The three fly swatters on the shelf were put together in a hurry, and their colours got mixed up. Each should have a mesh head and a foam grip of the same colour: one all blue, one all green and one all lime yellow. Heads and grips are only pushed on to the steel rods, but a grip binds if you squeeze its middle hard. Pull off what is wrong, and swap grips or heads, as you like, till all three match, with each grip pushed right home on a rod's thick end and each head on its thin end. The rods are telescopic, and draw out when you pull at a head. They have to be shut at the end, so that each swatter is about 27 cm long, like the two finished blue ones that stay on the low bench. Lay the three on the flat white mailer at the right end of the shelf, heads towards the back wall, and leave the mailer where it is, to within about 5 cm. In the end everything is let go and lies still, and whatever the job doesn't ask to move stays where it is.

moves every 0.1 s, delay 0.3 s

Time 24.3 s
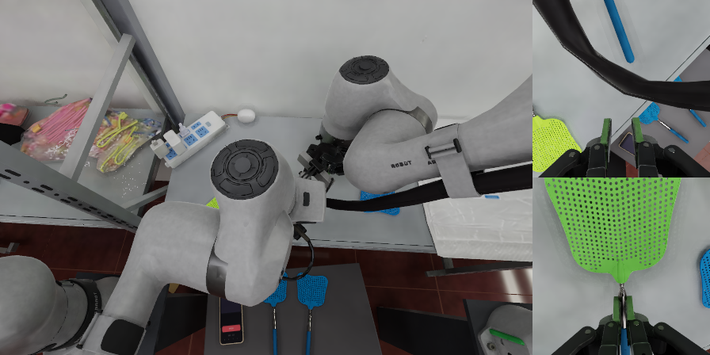C565 R537656324503600498586497450009e605517267 L505640289514598513566501424027e441553177

R495502483503517502492 L504506508509507489500
R495501488503514502492 L504503507508507491500
R494502490503513502492 L504502506507506492500
R494502491503511502492 L504502506506505493500
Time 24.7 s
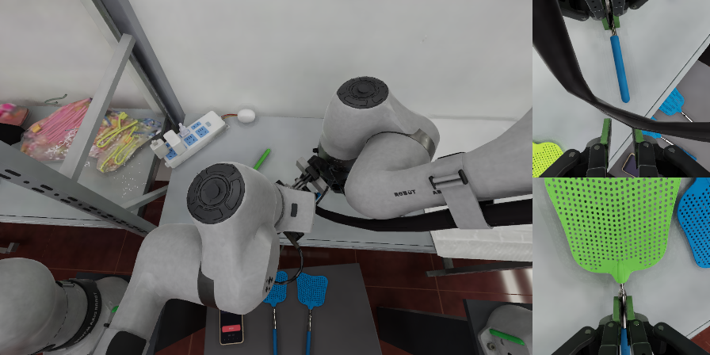C565 R535657313503600498570496428009e603514262 L508644291529594520559499420027e439556175

R493502492503509502492 L504502505505505493500
R494501495502506503492 L503501504504504495500
R494501496502506503492 L502501504504504495500
R494501496502506503492 L503500504504504495500
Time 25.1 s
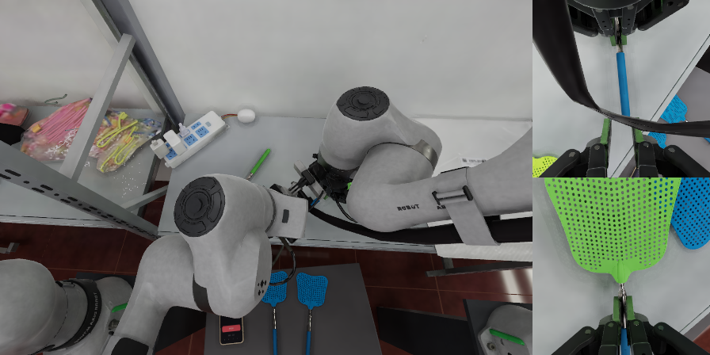C565 R535657309504600498560497420009e603513260 L510645292536590523556499417027e438558173

R494501496503506502492 L503500503504504495500
R493501497503505502492 L502500503503503496500
R493501500503503502492 L501499502503502497500
R494501502502501502492 L501499502502502497500
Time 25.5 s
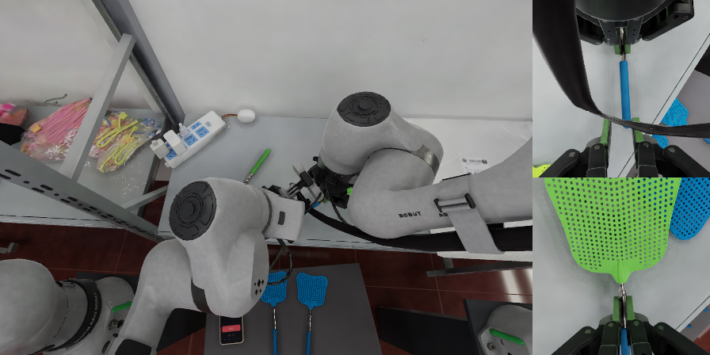C565 R534658307503600498555497417009e602513259 L510646293539589524554500416027e438560173

R495501504502500503492 L501499501502502497500
R495501504502500503492 L500499501502502498500
R495501504502500503492 L500499501502502498500
R495501504502500502492
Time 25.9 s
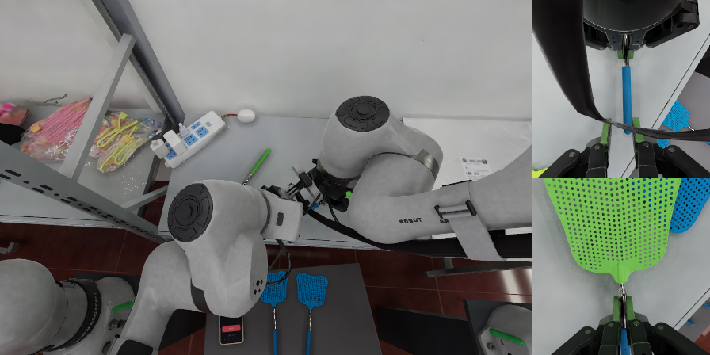C565 R534658306504600498552497414009e602513258 L511646293541588525553500415027e438561172

R495501504502500502492
R495501504502499502492
R494501503502499502492
R494501503502499502492
R494501503502499502492
R494501503502499502492
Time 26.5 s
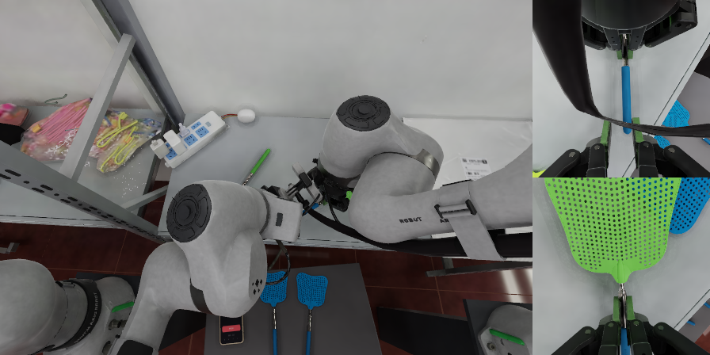C565 R534658306503600498551497414009e602513258 L511646293541587525552500415027e438561172

R494501503502499502492
R495501503502499502492
R497501502
R499501502
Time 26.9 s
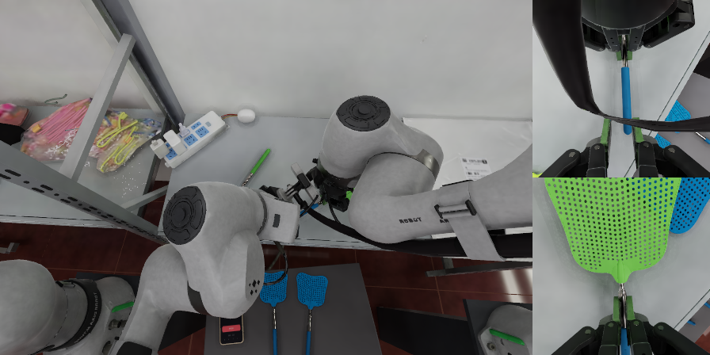C565 R534658306503600499551497414009e602513258 L510646294543587526552500414027e437562172

hold
hold
hold
hold
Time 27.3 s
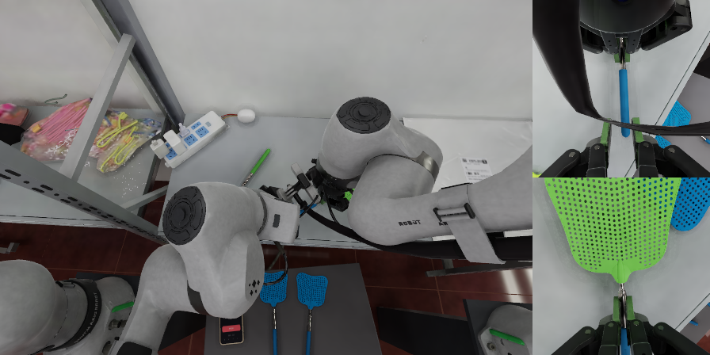C565 R533658306502600500552499414009e601513257 L510646294543587526551501414027e437562172

hold
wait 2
L502504500
L503508500
L504515500
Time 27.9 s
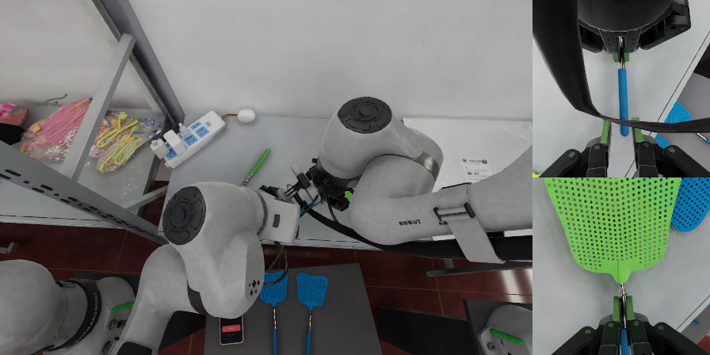C565 R533658307502600500552500414009e601513257 L510646294543587526551501414027e437562172

L505518501
L506518503
L507514505
L507512506
L507510506
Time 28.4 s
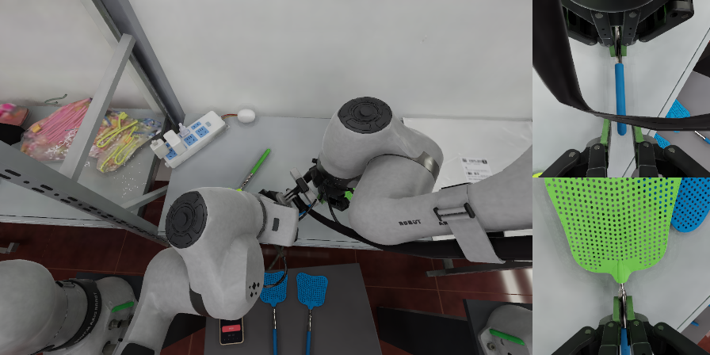C565 R533658307502600500552500415009e601513257 L510650292543587525552500414027e438563172

L507510505
L506511505
L506509505
L506508505
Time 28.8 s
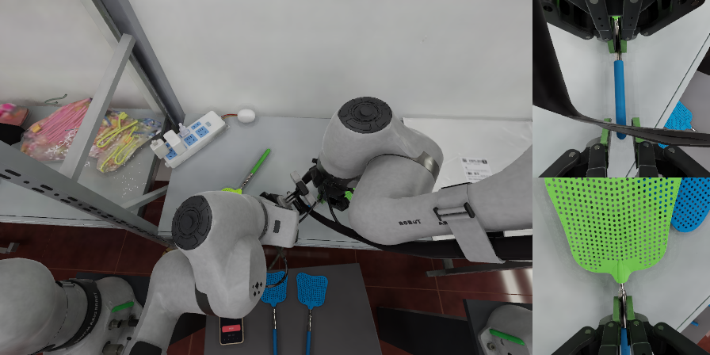C565 R533658307502600500552500415009e601513257 L511653292543587525552500414027e439565172

L506506505
L506504505
L505503504
L505502504
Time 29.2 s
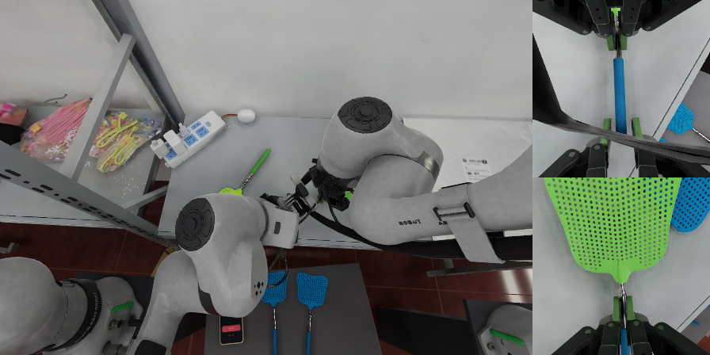C565 R533658307502600500552500415009e601513257 L511656293543587525552500414027e440566172

L505501504
L505501504
L505501504
L505501504
L505501504
L505501503
L504501503
L502501502
